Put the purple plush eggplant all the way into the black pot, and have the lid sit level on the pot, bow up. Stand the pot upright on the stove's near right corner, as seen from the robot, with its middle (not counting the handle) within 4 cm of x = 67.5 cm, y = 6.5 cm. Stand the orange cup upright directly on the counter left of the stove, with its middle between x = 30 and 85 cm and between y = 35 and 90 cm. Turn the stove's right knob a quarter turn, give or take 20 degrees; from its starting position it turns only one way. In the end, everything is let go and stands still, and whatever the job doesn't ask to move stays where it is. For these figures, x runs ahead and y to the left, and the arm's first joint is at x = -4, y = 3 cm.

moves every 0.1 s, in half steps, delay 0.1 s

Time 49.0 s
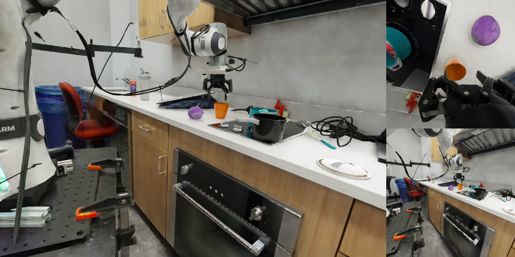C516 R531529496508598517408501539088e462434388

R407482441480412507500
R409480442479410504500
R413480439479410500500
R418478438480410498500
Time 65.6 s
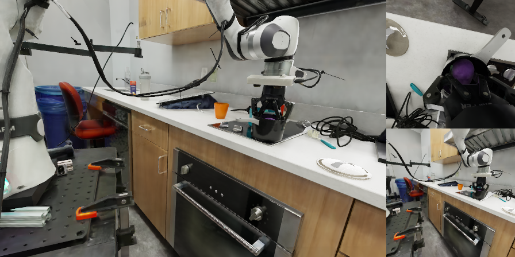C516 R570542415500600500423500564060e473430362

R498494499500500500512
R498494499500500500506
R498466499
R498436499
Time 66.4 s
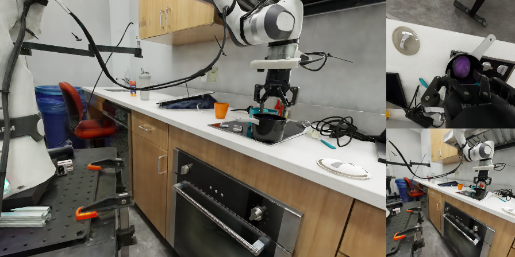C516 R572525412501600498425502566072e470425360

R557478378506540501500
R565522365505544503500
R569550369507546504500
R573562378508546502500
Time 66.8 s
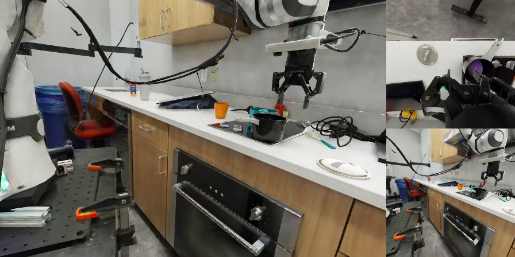C516 R580521390500600497441503580072e471424355

R578564386506544501500
R581564390507544499500
R578558404507540499500
R572554417507536499500
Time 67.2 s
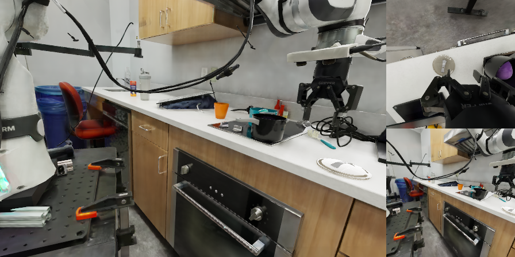C516 R590529370499600497460502591072e476430350

R561544438507530499500
R552536456505524498500
R536526481505514498500
R526518499505508498500
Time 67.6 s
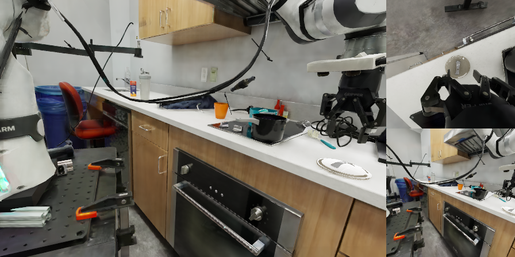C516 R596533359500600498472502596072e480436347

R517514510507504499500
R512512511506504501500
R510512510506502501500
R508514509
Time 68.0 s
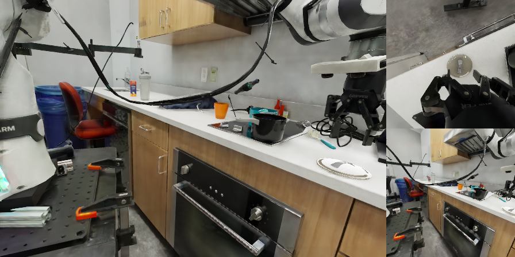C516 R597533359500600498473501596072e481438347

R509514508
R506510506
R503506502
hold
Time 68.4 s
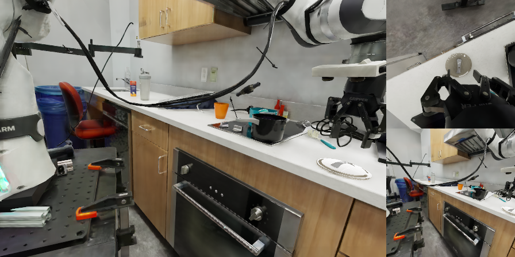C516 R598535360500600500474499597072e482440347

hold
R498496499
R498496499
R497498498
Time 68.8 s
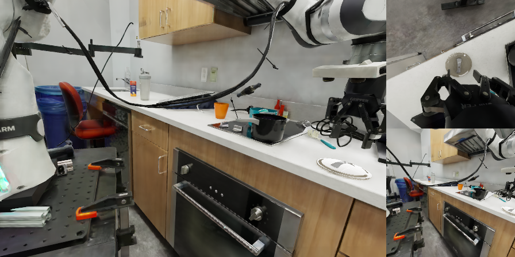C516 R598535360500600501474499597072e482441347

hold
hold
hold
hold
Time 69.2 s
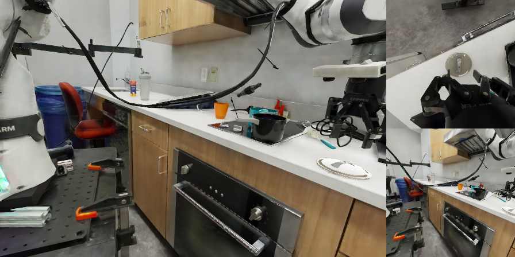C516 R598535360500600501473499596072e482441347

hold
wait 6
R497526501500502500462
R499554502500502500462
R502568501498502499464
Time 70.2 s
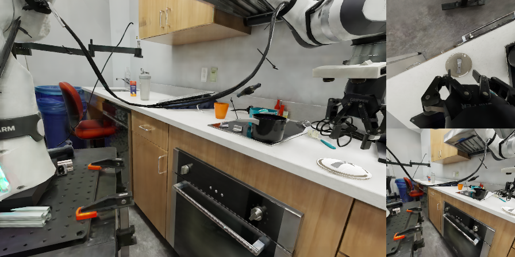C516 R597537360498600500473499596058e483441347

R510574503499504497475
R517564503498504495486
R520552505499504493500
R522534506499504493500
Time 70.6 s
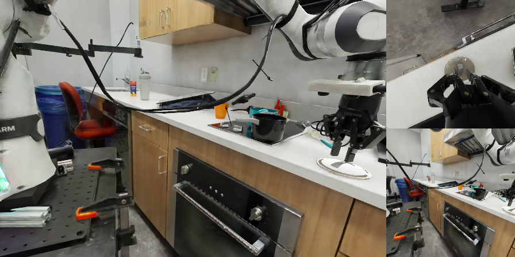C516 R596546360497600500474499596033e484444347

R519520506499504493500
R519512506498504495500
R519508506498504495500
R519508506498504495500
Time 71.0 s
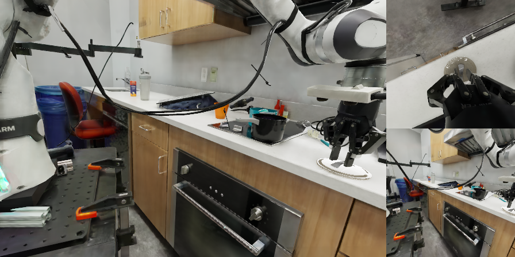C516 R596547360497600500473499596034e484445347

R520508505498504495500
R519508504500504496500
R515508502
R512506500
R509504500
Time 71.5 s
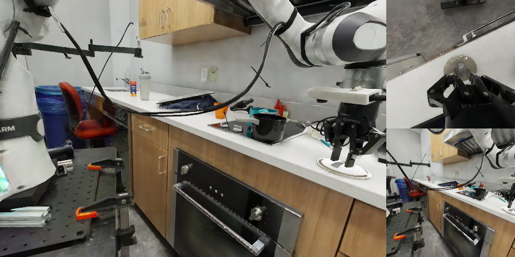C516 R598548360499600500475500597034e484446348

R504500500
hold
hold
hold
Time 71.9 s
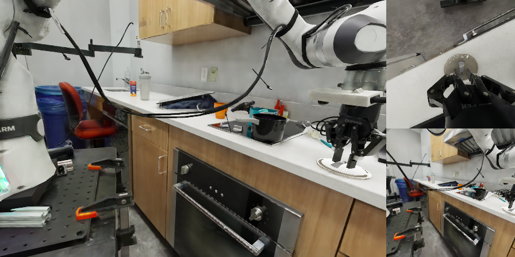C516 R599548360500600500475500597034e485447348

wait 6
R496500500
R496500500
R496500500
hold
hold
R496500500500500500466
R496500500500500500466
R496500500500500500469
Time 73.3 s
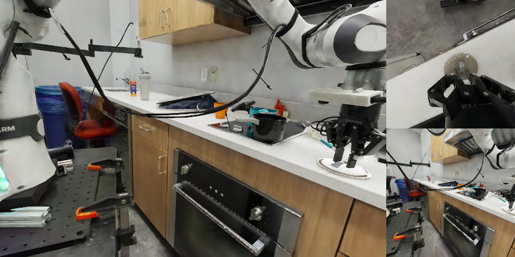C516 R599548360500600500475500597020e485447348

R497498501500500500480
R497498501500500500488
R498498499500500500488
R498498499500500500488
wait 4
R498472499
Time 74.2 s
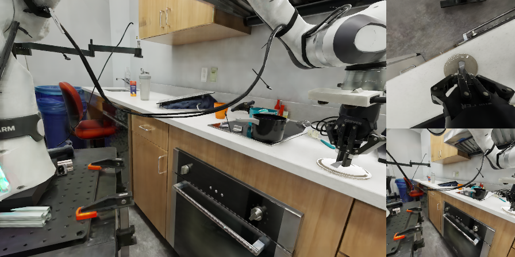C516 R599548360499600500475500597012e485446348

R500448500
R494404510
R486370520
R467360550
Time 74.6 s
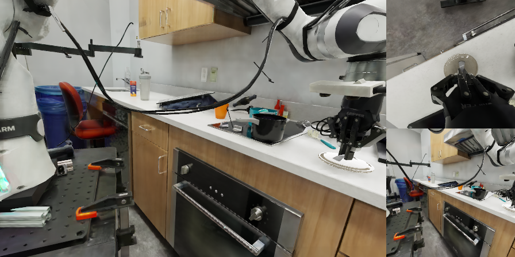C516 R599539361500600500475500597012e483442348

R451364578
R431404610499498502490
R417440630
R410476638
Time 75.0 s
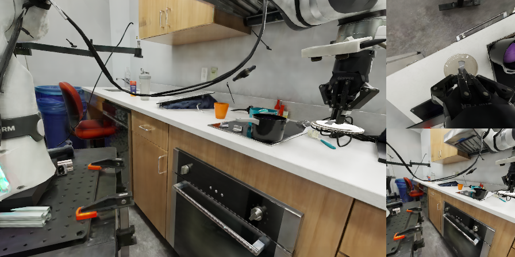C516 R592521376501600501474499597012e477431352

R410496638
R420502634
R426502631
R438500614
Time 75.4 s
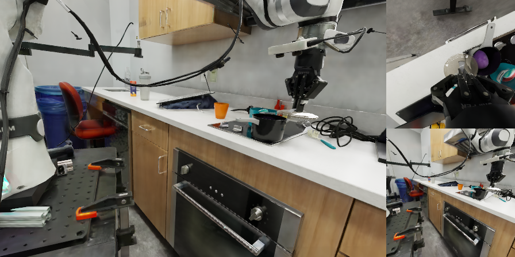C516 R578521399498600501473499596012e470424359

R447498601498500495490
R464496576
R476496558
R494494531
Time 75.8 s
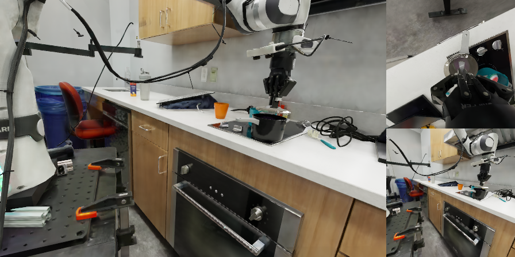C516 R569521413497600500473499596012e466422363

R506494513
R513494501
R517496498
R517496498
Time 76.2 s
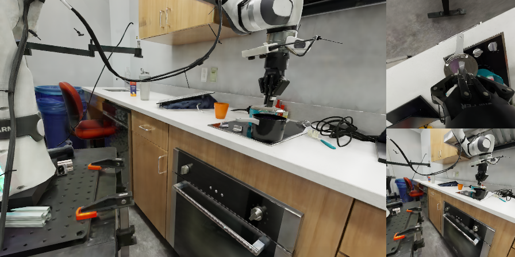C516 R568521415498600500473499596012e465421364

R514496499
R510498499
R505498498
R504498498
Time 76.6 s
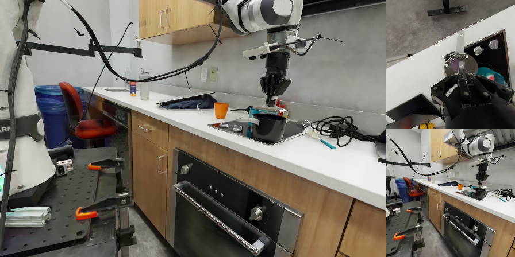C516 R569521415500600500473500596012e466421364

R503500499
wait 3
R503514502
R505528503
R507534504
R506538506
R506538506
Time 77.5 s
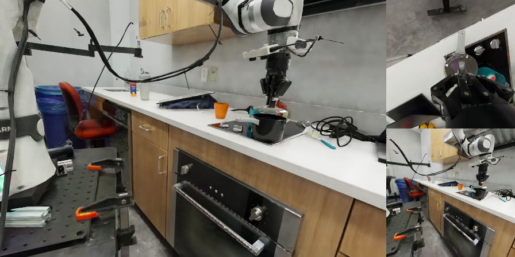C516 R569523415500600500474500596012e466421364

R506536506
R506528506
R504520505
R505514503
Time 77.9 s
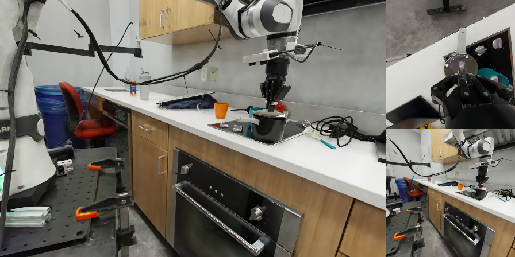C516 R570526415500600500473500596012e467423365

R505512503
R505512503
R504512505
R504512505
R504510505
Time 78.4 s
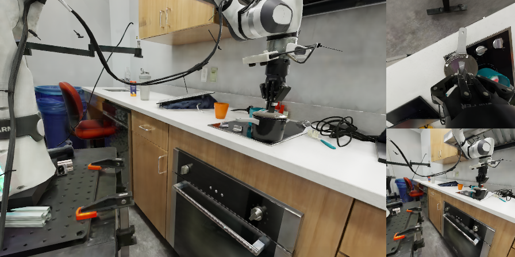C516 R570527415500600500473500596012e467423365

R504506505
R502502504
R503502502
R503500502
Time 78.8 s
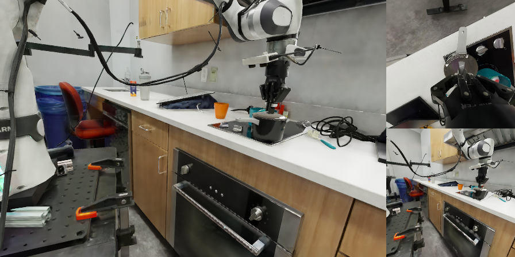C516 R570527415500600500473500596012e467423365

R503498502
R502498501
hold
hold
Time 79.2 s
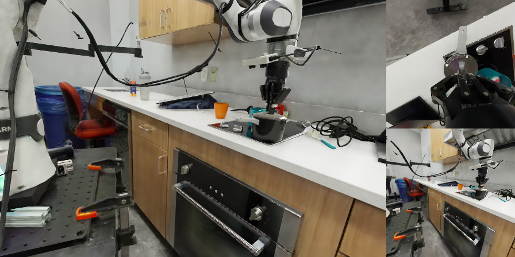C516 R570528415500600500473500596012e468424365

hold
hold
R498494499499500502538
R498492499499500502538
R498464499499500502537
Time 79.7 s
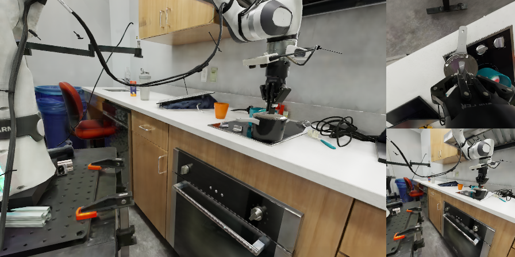C516 R571527416501600500473500596022e468424365

R497438498499500502527
R493424496499500502518
R489420496498498503508
R483440493
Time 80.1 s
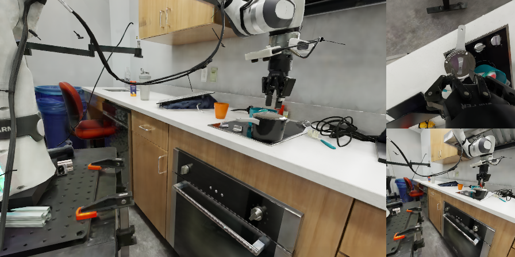C516 R572520416501600500474500596050e467423365

R482462495
R482482495
R482492495
R483494493
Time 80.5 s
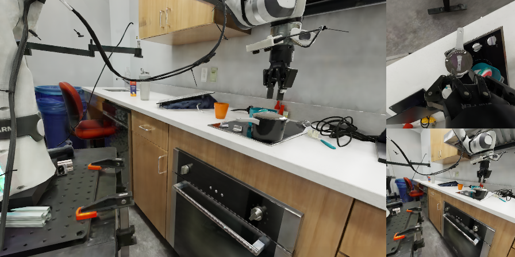C516 R572516416501600500474500596050e466422365

R483494493
R485492494
R489492496
R490494497
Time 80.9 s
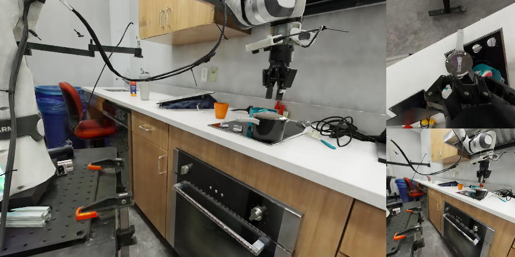C516 R571515416500600499474501596050e466422365

R492496498
R494500499
R494502499
R496504500
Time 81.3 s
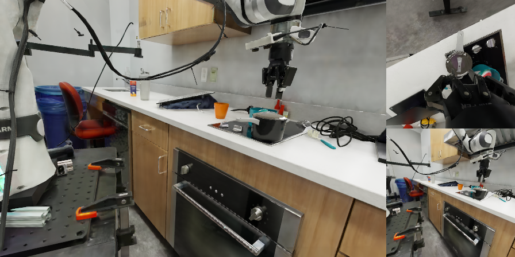C516 R571514415500600499473501596050e465421365

hold
hold
hold
hold
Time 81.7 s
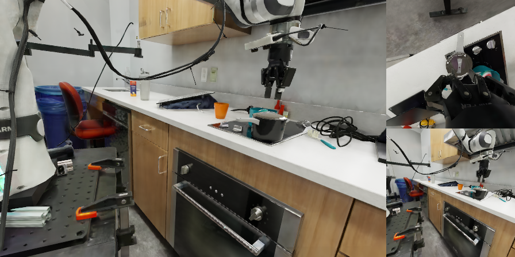C516 R570515415499600499473501596050e465421365

hold
hold
hold
hold
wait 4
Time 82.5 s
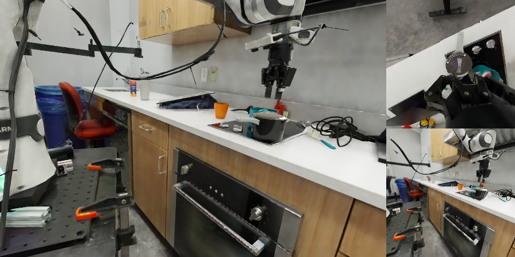C516 R570515415499600499473500596050e465421364

hold
hold
hold
hold
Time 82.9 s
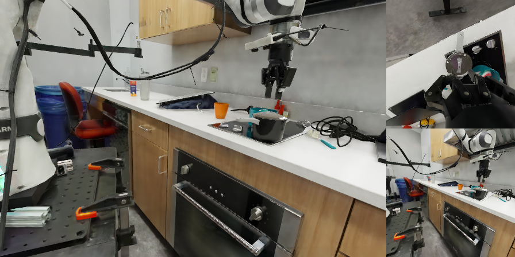C516 R570515415500600500473500596050e465421364

hold
hold
hold
hold
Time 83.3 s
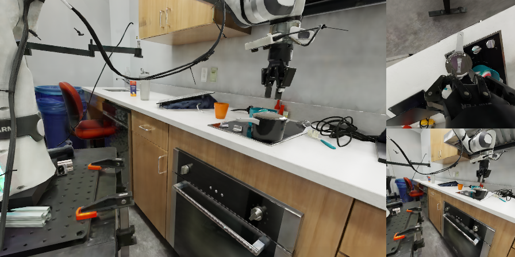C516 R570515415500600500473500596050e465421364

hold
hold
hold
hold
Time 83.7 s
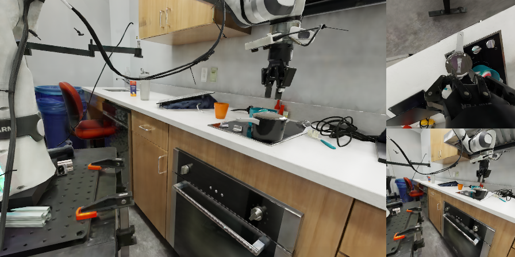C516 R570515415499600500473500596050e465421364

done
